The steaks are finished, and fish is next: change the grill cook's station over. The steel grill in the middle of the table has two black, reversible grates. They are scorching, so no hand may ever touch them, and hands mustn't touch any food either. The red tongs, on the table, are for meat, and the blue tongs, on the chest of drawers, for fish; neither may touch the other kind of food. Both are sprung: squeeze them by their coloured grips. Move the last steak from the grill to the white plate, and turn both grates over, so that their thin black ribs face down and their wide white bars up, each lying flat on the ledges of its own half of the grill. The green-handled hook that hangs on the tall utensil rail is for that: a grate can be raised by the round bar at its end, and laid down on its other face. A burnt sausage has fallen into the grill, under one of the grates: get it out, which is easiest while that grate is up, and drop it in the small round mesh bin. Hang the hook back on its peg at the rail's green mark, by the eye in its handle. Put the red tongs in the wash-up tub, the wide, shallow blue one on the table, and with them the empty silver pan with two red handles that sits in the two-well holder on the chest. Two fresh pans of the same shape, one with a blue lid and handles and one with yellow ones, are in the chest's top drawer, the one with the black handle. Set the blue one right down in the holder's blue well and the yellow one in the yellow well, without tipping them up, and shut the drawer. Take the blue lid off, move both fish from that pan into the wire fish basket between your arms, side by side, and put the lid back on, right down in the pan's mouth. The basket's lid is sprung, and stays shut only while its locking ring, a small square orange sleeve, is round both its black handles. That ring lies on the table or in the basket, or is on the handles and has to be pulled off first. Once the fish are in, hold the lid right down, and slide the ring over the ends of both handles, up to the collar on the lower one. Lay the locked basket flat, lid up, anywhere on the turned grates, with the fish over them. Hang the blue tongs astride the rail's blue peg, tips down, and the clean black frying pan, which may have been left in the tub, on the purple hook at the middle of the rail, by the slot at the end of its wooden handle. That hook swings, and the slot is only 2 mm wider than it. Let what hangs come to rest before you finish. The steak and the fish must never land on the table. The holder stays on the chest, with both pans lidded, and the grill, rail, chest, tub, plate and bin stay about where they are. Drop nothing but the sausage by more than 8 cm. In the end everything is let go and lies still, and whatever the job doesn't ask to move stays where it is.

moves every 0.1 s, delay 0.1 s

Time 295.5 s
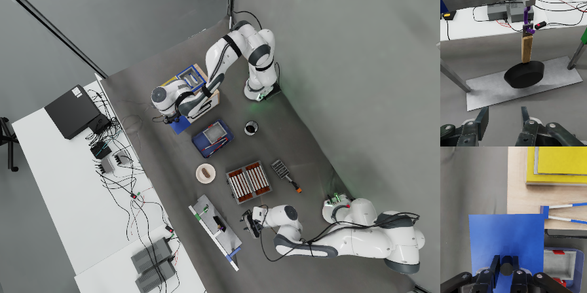C580 R432795338503600500576498564017e530711406 L532811189447580473459504591042e669705194

R483494469503503500490 L523497495505511494500
R483500470503503500490 L526497495504512494500
R481507470503503501490 L530497497504514492500
R482507475504503501490 L528497498504514493500
R483517478504503501490 L532498500502515492500
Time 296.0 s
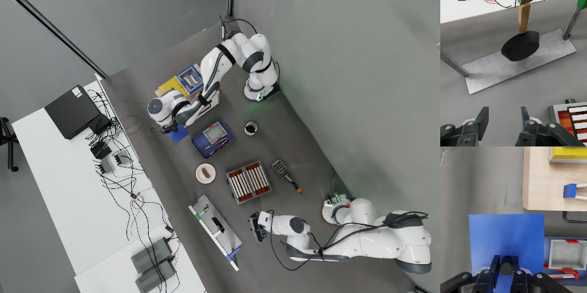C580 R429798325504600498576498564017e523716399 L544813187455588485473503596042e677703195

R484526483504503502490 L536499504501516491500
R485524489504503502490 L531498507501514491500
R486530494504503503490 L530497511500514492500
R487533498504503503490 L529497512500514492500
R488537501503503503490 L529499514499515492500
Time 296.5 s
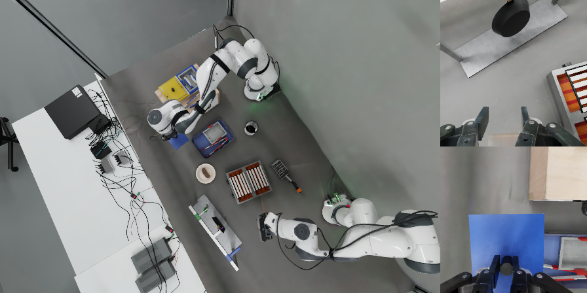C580 R428810319506600499577496564017e517721395 L557816189465593491490506599042e685702196

R490527504503502503490 L520497511500512495500
R492529506503502503490 L520497513500512495500
R493531507503502504490 L522498515500513494500
R493537508503502504490 L526499517499514492500
R494529509504502504490 L519497514500511495500
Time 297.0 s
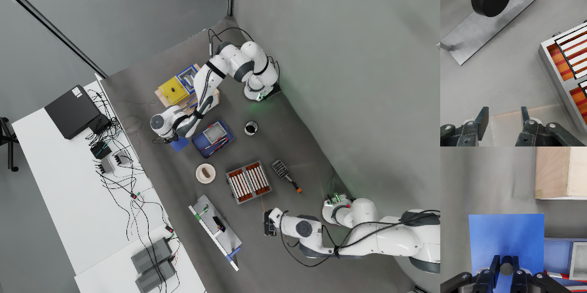C580 R427824317505600499577497564017e514725392 L567818194475596492505510599042e690702197

R494531509504503503490 L520497515500512495500
R493533508504503503490 L522497517499513494500
R492538508503502503490 L526499519499515492500
R492529508503502503490 L518497517500512495500
R492532507503502503490 L519497518500512495500
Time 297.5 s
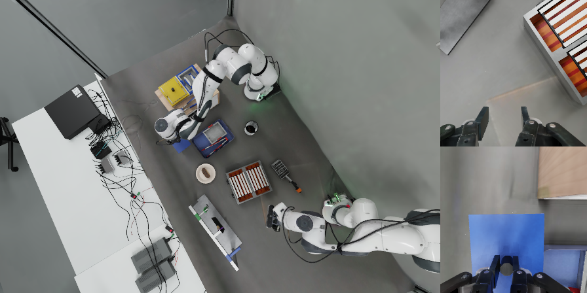C580 R427839318506600499577496563017e511728391 L577820199484598491520512597042e694702197

R492533507503502504490 L521498518499513494500
R492538507503502504490 L526499520499515492500
R493529507503501503490 L518497517500512495500
R493528506504501503490 L521497520499514494500
R492525505504501503490e496511490 L527499522499516492500
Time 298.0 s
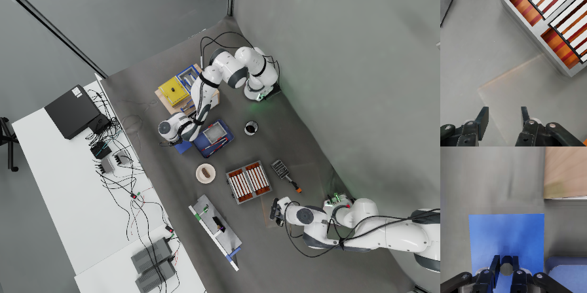C580 R427853318506600499577496563017e507733388 L587823204493599489533513593042e697702197

R492520505503501504490 L525499521499515492500
R492516504503501503490 L528500524499516492500
R494513503502501503490 L531500525499518491500
R494508503502502502490 L527499522499516492500
R493508503502502502490 L529500524499517491500
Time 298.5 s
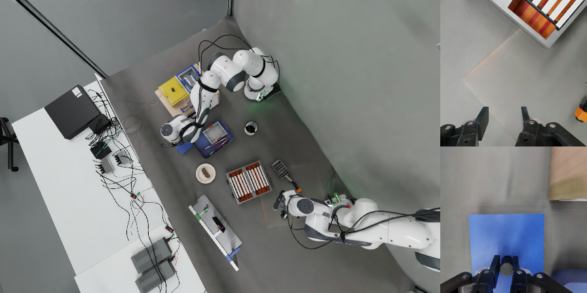C580 R427861319505600500577496563017e505736386 L600825211504599484551512585042e699702197

R493509504502502502490 L531501526499518490500
R493507503502502503490 L526500523500516491500
R493504502502502503490 L528501526500516491500
R494500502502501502490 L531502527500517490500
R494497502502501502490 L527501525501515491500
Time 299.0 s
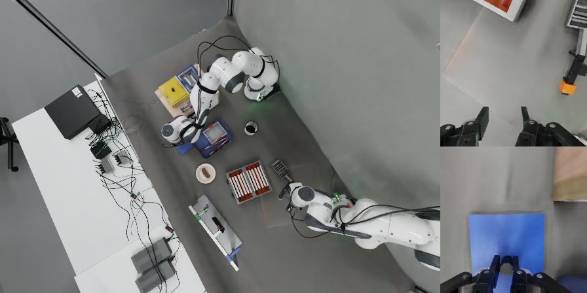C580 R427865319505600500577496563017e505738385 L612828217514596476567509574042e700702198

R494496503502502502490 L528507527501514491500
R494496503502502502490 L529512528502513491500
R494496503502502502490 L525513526502512492500
R494496503502502502490 L524522526503509494500
R494496503502502502490 L522529527504506495500
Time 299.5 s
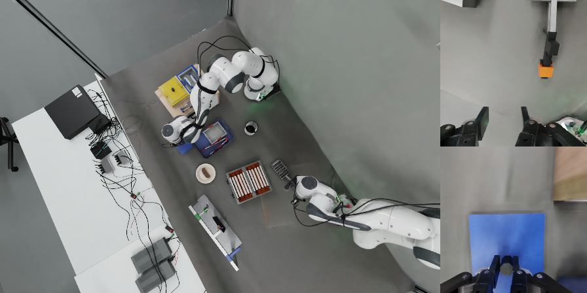C580 R427865319505600500578496563017e505738385 L624832222519593469577505563042e701702199

R494496502502501502490 L520534527505504496500
R495496502 L512530525505502498500
R496497501 L509528524505501499500
R497497501 L506526524505500499500
R497497501 L506524525505499499500
